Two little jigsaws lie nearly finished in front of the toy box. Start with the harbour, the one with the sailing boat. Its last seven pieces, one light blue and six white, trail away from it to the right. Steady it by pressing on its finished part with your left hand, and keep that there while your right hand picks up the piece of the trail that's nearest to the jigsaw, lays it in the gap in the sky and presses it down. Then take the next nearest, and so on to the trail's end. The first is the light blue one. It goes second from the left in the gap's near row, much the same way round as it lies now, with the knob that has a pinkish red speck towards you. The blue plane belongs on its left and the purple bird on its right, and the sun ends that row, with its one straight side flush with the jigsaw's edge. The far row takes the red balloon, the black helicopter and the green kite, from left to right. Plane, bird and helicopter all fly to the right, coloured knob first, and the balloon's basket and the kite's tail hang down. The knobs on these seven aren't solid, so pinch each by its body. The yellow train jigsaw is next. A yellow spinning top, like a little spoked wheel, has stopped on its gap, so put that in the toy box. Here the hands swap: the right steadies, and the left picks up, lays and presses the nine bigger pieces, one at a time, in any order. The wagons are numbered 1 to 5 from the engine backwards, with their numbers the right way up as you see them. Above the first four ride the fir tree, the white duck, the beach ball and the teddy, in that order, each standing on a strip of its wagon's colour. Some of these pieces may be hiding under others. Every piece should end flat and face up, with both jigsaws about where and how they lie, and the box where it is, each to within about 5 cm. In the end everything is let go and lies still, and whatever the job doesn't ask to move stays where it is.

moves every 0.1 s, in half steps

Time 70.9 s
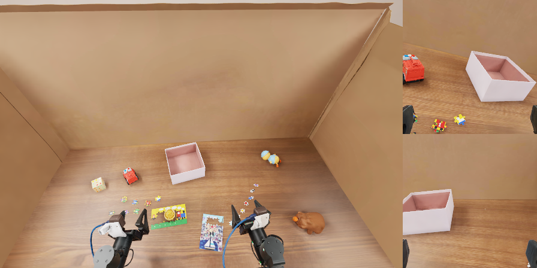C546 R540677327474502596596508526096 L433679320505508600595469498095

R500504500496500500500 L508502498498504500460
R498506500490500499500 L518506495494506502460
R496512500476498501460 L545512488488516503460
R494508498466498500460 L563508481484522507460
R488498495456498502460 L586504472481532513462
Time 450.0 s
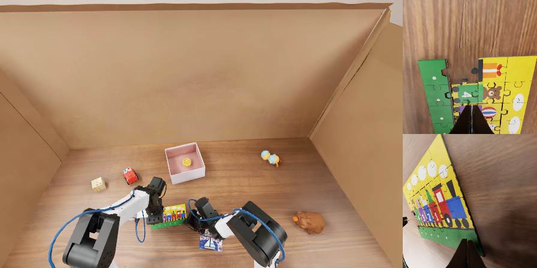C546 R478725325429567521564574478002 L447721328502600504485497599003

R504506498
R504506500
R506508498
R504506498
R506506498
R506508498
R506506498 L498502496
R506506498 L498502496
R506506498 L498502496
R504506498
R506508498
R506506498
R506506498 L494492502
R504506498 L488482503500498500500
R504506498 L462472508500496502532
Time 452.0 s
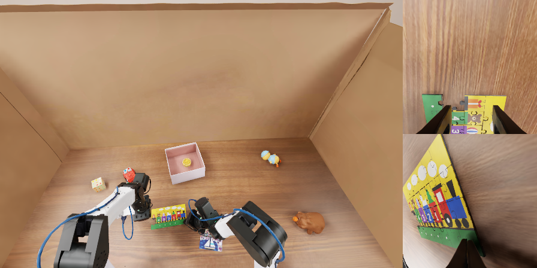C546 R478725325429567521564574478002 L432716330502600502477498597034

R504506498 L443478527
R506508498 L441488523500502502500
R506508498 L433494521498500502500
R506508498 L415494524496498502500
R506506498 L439498519
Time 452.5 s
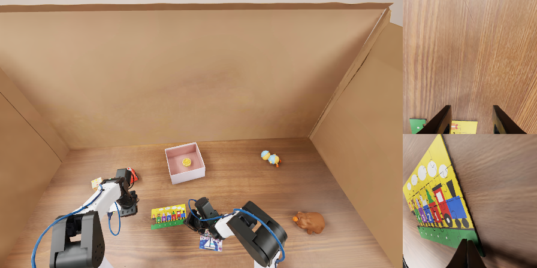C546 R478725325429567521564574478002 L418713333501600504473497596034

R506506498 L439502519
R506508498 L431504518496502500500
R506506498 L413504519
R506506498 L437504517
R506506498 L439508517496506500500
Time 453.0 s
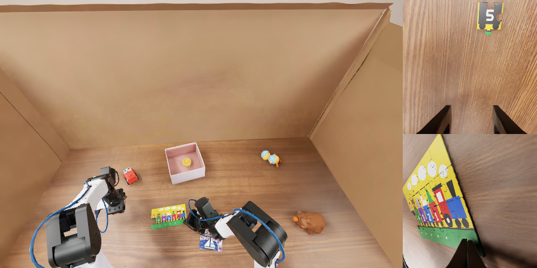C546 R478725325429567521564574478002 L404713335501600503472497596034

R504506498 L437512515494506500500
R506506498 L427516514494504500500
R506506498 L439514511494504500500
R506506498 L452516507496506500500
R504506498 L462518504496506500500
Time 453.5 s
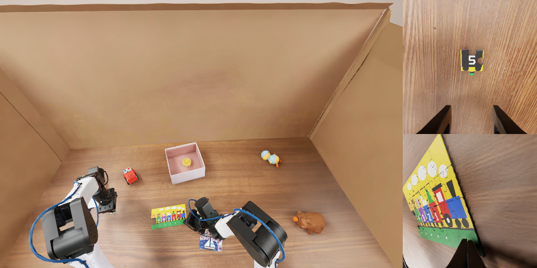C546 R478725325429567521564574478002 L393716336501600501473499596034

R506508498 L466520502496504500500
R506506498 L470518504
R506508498 L472516507
R506508498 L473514511
R506506498 L478516509
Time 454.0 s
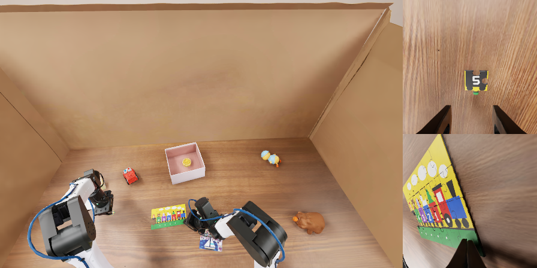C546 R478725325429567521564574478002 L389718334502600499474501597034

R506506498 L482518507
R506506498 L488522503
R506506498 L492522500
R504506498 L496520496
R506508498 L498522492494500498500
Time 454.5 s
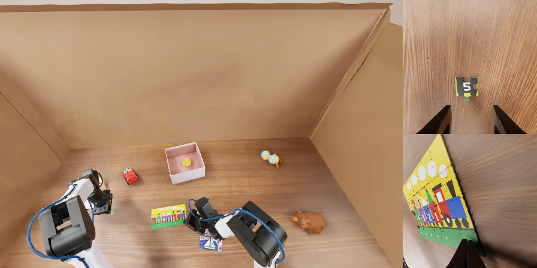C546 R478725325429567521564574478002 L387718336501600502475498597034

R506506498 L498522492494500498500
R506506498 L498520492494500498500
R506506498 L498520494494500498500
R506506498 L498516496494498498500
R504506498 L498510498
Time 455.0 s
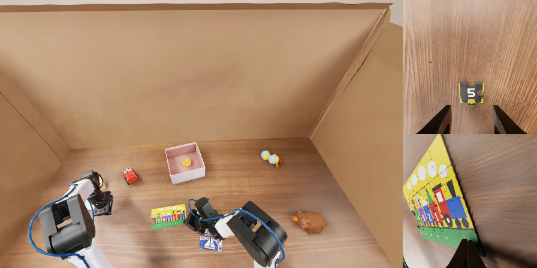C546 R478725325429567521564574478002 L387721334502600499475501597034

R506506498
R506508498 L498496502
R506506498 L498496502
R506506498 L498496502
R506506498 L498496502
R506506498 L498496502
R504506498 L496496504
R504506498 L496496504
R506506498 L496496504
R504506498 L498498502
R504506498
R506506498
R506506498 L498508498
R506506498 L500516498
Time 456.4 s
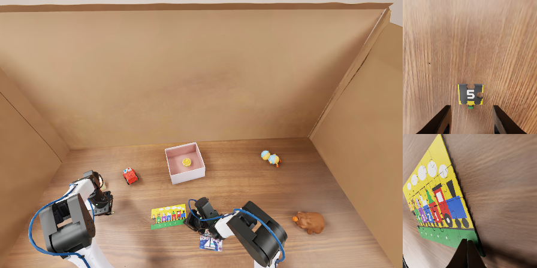C546 R478725325429567521564574478002 L387721335502600499474501597034

R504506498 L500520494
R506506498 L502524492498502500500
R506508498 L505526486
R504506498 L509526484
R504506498 L509526482494502498500
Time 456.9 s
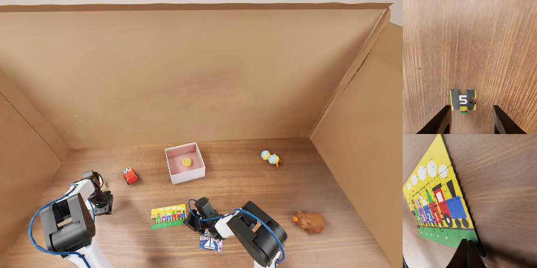C546 R478725325429567521564574478002 L386722336501600501474499597034

R506506498 L509524482494502498500
R506506498 L509524482494502498500
R504506498 L509526482494502498500
R506508498 L511528481494502496500
R506506500 L511526481494502496500
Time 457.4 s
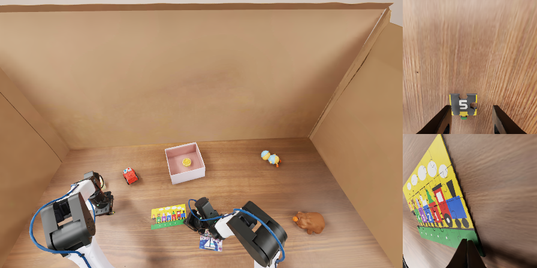C546 R478725325429567521564574478002 L386724336501600501474500597034

R506506498 L511522483494502498500
R504506498 L509520484494502498500
R504506500 L511518485494502498500
R506506498 L511518485494502498500
R506506498 L509516484
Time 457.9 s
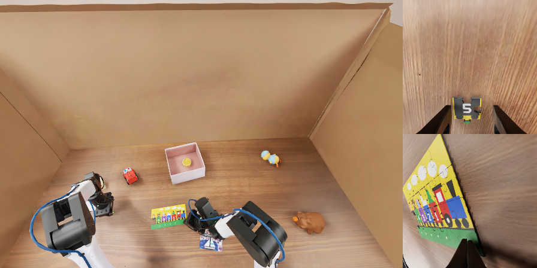C546 R478725325429567521564574478002 L386725335501600500474501597034

R506508498 L509514488
R506506498 L506508492
R506506498 L504504496
R506506498 L504504496
R506508498 L504504496
R506506498 L504504496
R506506498 L504504496
R506506498 L504504496
R506508498 L504504496
R506506498 L504504496
R506506498 L504504496
R506508498 L504504496
R506506498 L504504496500502498487
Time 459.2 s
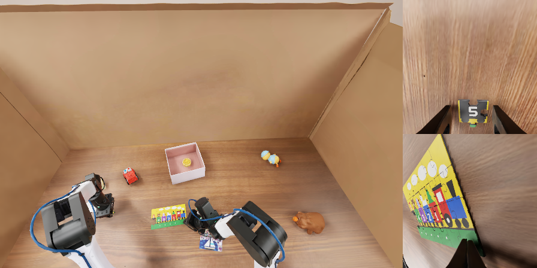C546 R478725325429567521564574478002 L387726334502600499474502597031

R506506498 L504504496500502500487
R506506498 L504504494498502498493
R506506498 L506504492
R506506498 L506504492
R506506498 L504504494
R506508498 L502490498502502500500
R506506498 L500478504506502502500
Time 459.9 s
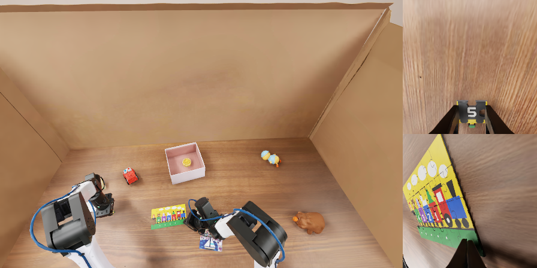C546 R478725325429567521564574478002 L387726334501600500475501597022

R506506498 L510466503506512502500
R506506498 L518452505506520502500
R506506498 L552442503508552500500
R506506498 L578434508512580501500
R506508498 L602438507514602499500
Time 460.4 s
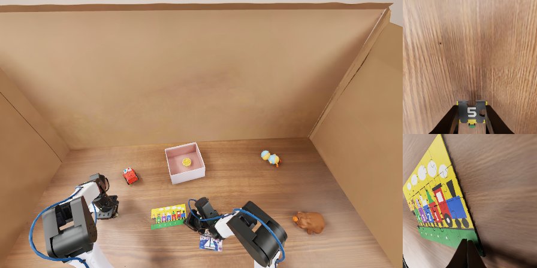C546 R478725325429567521564574478002 L396722331503600497501503600022

R504506498 L610448508514612497500
R506506498 L614458504512614495500
R506506498 L616464504512616493500
R506506498 L614466504512616493500
R506508498 L614468502513616491500
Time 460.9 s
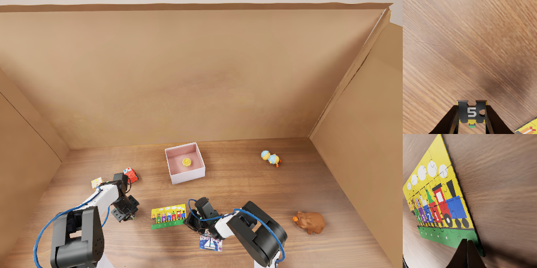C546 R478725325429567521564574478002 L419718328503600495568501573022

R506506498 L610472502513614491500
R506506498 L608476502513610489500
R506506498 L586480504511586491500
R506508498 L568480508511562491500
R506506498 L543488512510536495500
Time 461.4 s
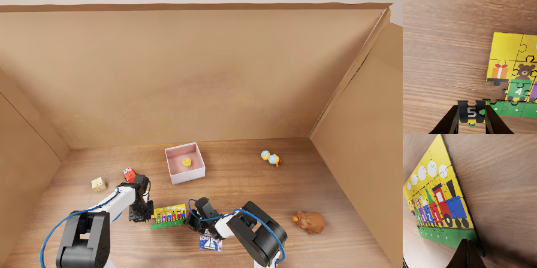C546 R478725325429567521564574478002 L435719325504600493597498524022

R506506498 L531498514510518497500
R506506498 L521498515510508499500
R506508498 L517498517510504499500
R506508498 L515494519510502499500
R506506498 L513492519510502499500
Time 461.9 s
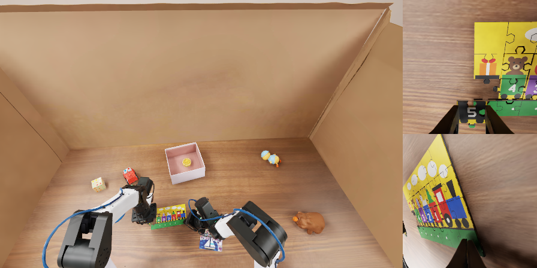C546 R478725325429567521564574478002 L438721324504600494598498518022

R506508498 L511490519508500498500
R506506498 L509488518508500498500
R506508498 L509488520508500498500
R506506498 L509488520508500498500
R506506498 L509488520508500498500
R506506498 L507488518508498498500
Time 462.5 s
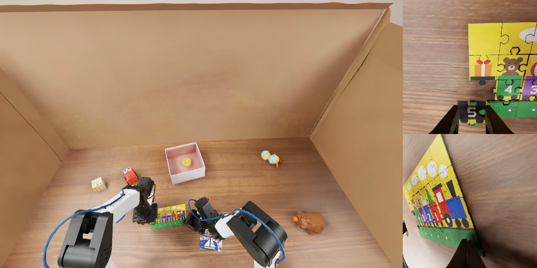C546 R478725325429567521564574478002 L439721324504600495598497517022

R506508498 L505488516506498498500
R506508498 L503488514
R506506498 L501488514
R506508498 L502492508
R506506498 L502494504
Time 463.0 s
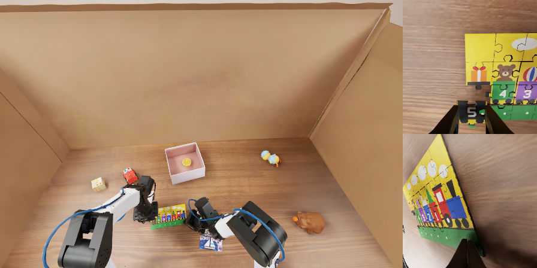C546 R478725325429567521564574478002 L439720326504600497598497518022

R506506498 L502496500
R506506498
R504506498
R506508498
R506506498
R506506498
R506506498 L502506498
R506506498 L504512498500500502500
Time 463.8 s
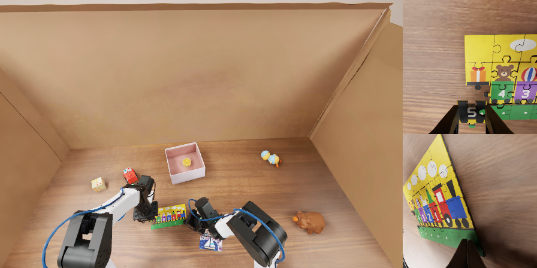C546 R478725325429567521564574478002 L439720326504600498598497518022

R506506498 L506516498500500504500
R504506498 L506522496
R504506500 L502526492498500506500
R506506498 L499530486496500506500
R506506500 L497534482494500508500
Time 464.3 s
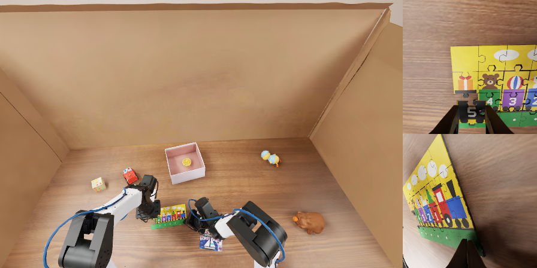C546 R478725325429567521564574478002 L442720329504600502598496517022

R506506500 L495536476490500507500
R506508498 L493534476490500507500
R504506498 L491536476490498507500
R506506498 L491534476490498505500
R506508498 L491534474490500505500
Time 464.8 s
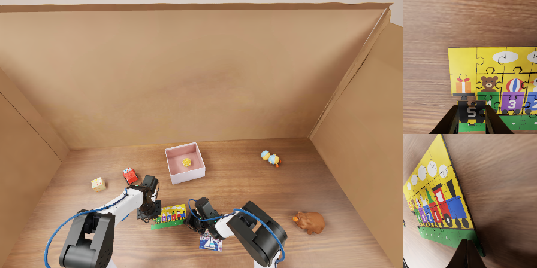C546 R478725325429567521564574478002 L442721329503600503598497518022

R506508498 L491532474488500505500
R506506498 L491532474488500505500
R506508498 L491530476490500505500
R506506498 L491530476490500505500
R506506498 L493524482492500506500
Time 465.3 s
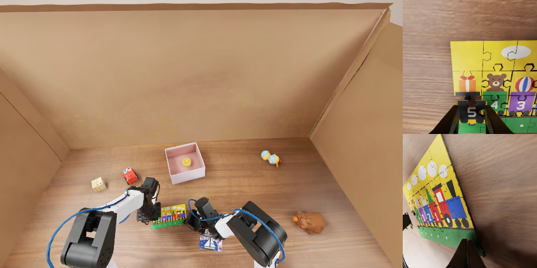C546 R478725325429567521564574478002 L442723327501600499598499518022

R506508498 L497514490494500504500
R506506498 L498506496
R506506498
R506506498
R506506498
R506508498
R506506498
R506506498
R506508498 L498490504500500496500
R506506498 L494482508
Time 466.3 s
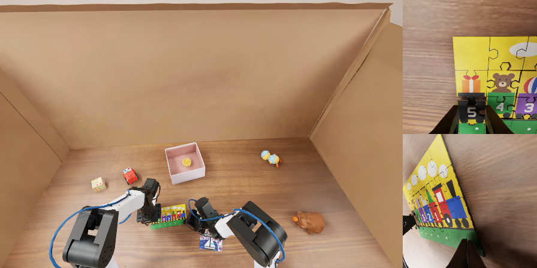C546 R478725325429567520564574478002 L441725326500600498598500518022

R506506498 L492470506500500492500
R506506498 L489460509503500490500
R506506498 L493460518507502490500
R506506498 L499462524511502491500
R506506498 L505474524512502493500
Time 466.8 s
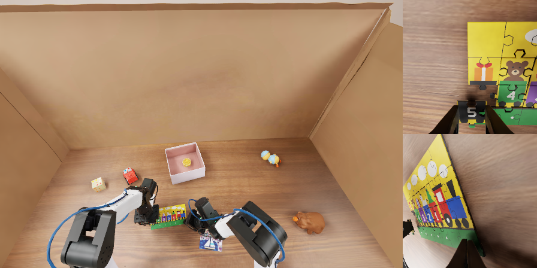C546 R478725325429567520564574478002 L439723324500600493598501518022

R506506498 L507482522510502495500
R506506498 L509488518510502497500
R506506498 L509494518510502499500
R506506498 L509498515508500498500
R506506498 L510502507
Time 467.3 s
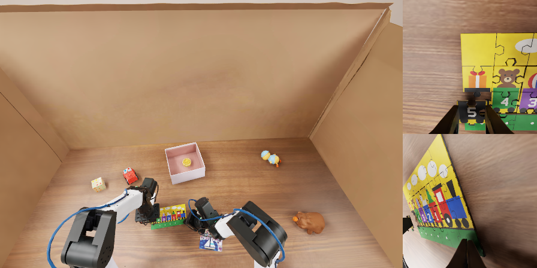C546 R478725325429567520564574478002 L440723326501600497598500518022

R504506498 L506504502
R506508498 L506504502502500500500
R506506500 L506504500
R506506498 L504504500
R506506498 L500504502
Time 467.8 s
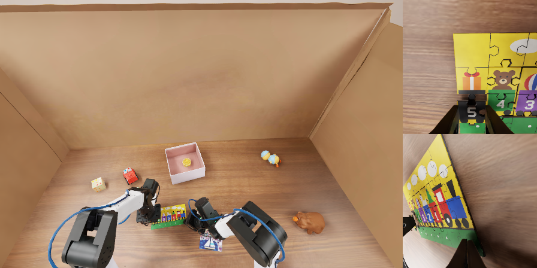C546 R478725325429567520564574478002 L441724326501600498598499518022

R506508498
R506508498
R506506498
R506506498
R506506498
R506508498
R506506498
R506508498
R506506498
R506506498
R506506498
R504506498
R506508498
R506506498
R506508498 L500500500500500502507
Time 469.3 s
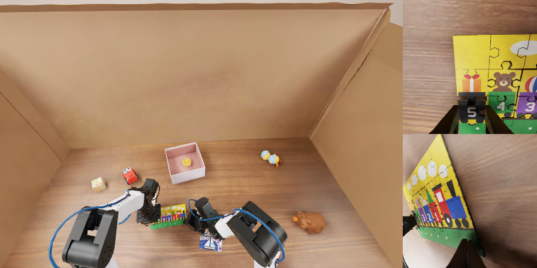C546 R478725325429567520564574478002 L441725326501600498598500518022

R506506498 L500500500500500502507
R506508498
R506506500
R506506498 L502492504502500498500
R506506498 L504486506506500498500
R506506498 L504488506
R506506498 L504488506
R506506498 L502488504
R506506498 L502488504
R506508498 L502488504
R506508498 L502488504
R506506498 L502488504
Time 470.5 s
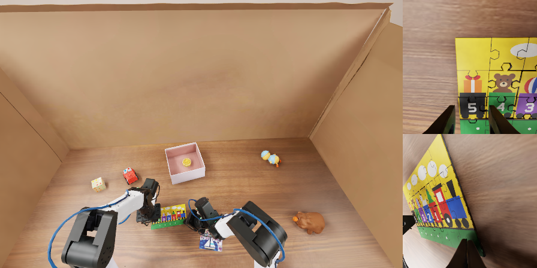C546 R478725325429567520564574478002 L441724326500600499598500518028

R506506498 L502492502
R506506498
R506508498
R506506498
R506506498
R506506500
R506506498 L502500498498500500478
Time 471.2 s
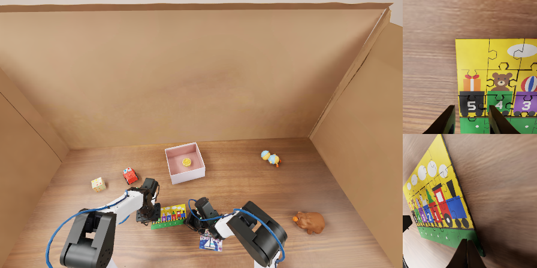C546 R478725325429567520564574478002 L441723327500600500598499518021

R506506498 L502500498498500500477
R506508498 L502500500500500500491
R506506498
R506508498
R506506500
R506506498 L500504498498500500500
R506506498 L500510496
R506506498 L500512494496500500500
R506506500 L498516492494500500500
R506506498 L498520492492500502500
R506506498 L499522490490500501500
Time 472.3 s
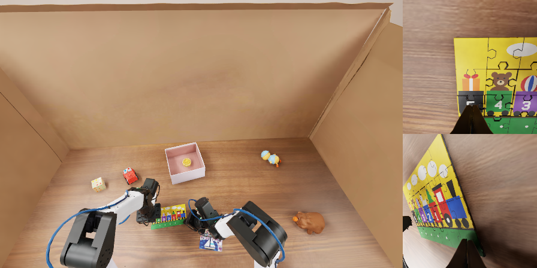C546 R478725325429567520564574478002 L441724326500600500598500518002

R506508498 L499526488490500501500
R506506498 L499524488490500501500
R506508498 L499522490492500502500
R506506498 L499520490492500502500
R506506498 L498518492494500500500
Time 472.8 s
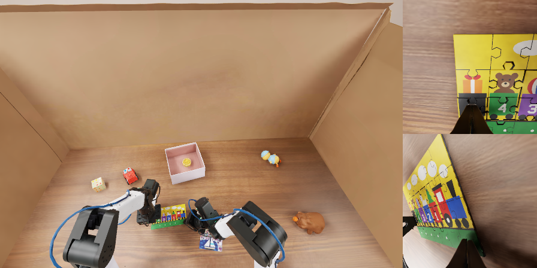C546 R478725325429567520564574478002 L441725325500600497598500518002

R506506500 L498516492494500500500
R506508498 L498516492494500500500
R506506498 L498516492494500502500
R506506498 L500500502500500500500
R506508498 L501482510508500498500
R506506498 L501474514512500499500
R506506498 L501468516514500497500
R506506498 L501472514512500499500
R506506498 L502480508508500498500
R506506498 L500488506
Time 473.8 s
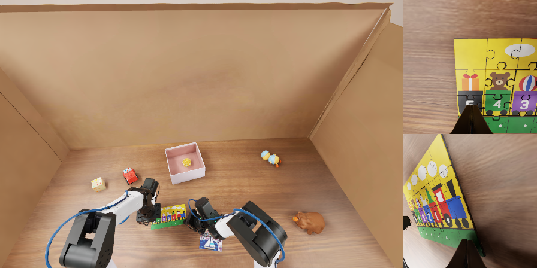C546 R478725325429567520564574478002 L441723327501600501598499518002

R506506498 L502488506
R506506498 L502488506
R506508498 L502488506
R506506498 L500490506
R506506498 L500494504
R506508498
R506506498
R506508498
R506506498
R506506498
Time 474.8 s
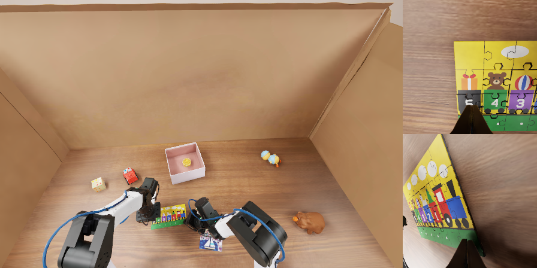C546 R478725325429567520564574478002 L441722327501600503598499518002

R502492504502502502500 L502488500500500500540
R498476508506502504500 L504478500500500500540
R495464510510502507500 L518452501500500500536
R493452512512502509500 L532430508502500500519
R497438512516500507500 L545416522506500498509
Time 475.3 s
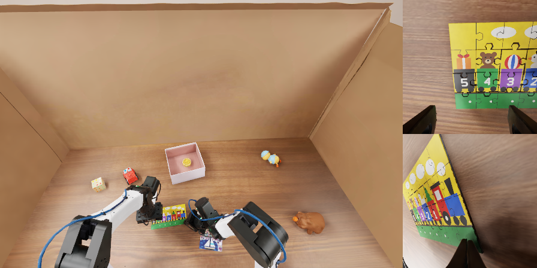C546 R479725324430569520565573477002 L444715325501600501599499516059

R501424510518498503500 L547418526508498498500
R524406505537484488500 L533438522506496498500
R540388506555470477500 L519454515504496500500
R552384511570456470500 L507472512
R557392515574448464500 L505480510
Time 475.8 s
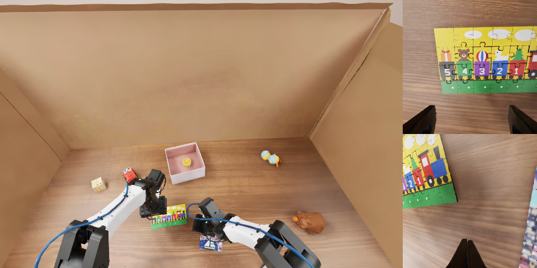C546 R491718316445582516582556495002 L449706328501600503599498517059

R563406515572440460540 L503484510
R563406521570436458540 L503486510
R563408527566432457537 L503486510
R563412527560432457519 L503486510
R552422531552438465509 L502490508
